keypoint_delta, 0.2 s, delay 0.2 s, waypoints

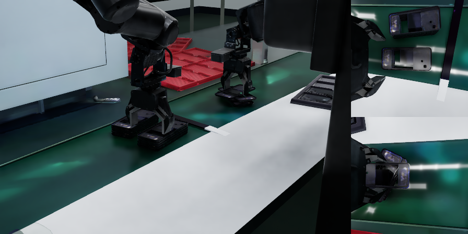R 215 472 1509, 0 100 0, -75 0 66, 73. L -70 460 1105, 0 100 0, 84 0 -54, 99. Camera 502, 0 35 94, 100 0 0

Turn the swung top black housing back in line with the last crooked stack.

R500498505509500525491500471 L500500500503500496495500501
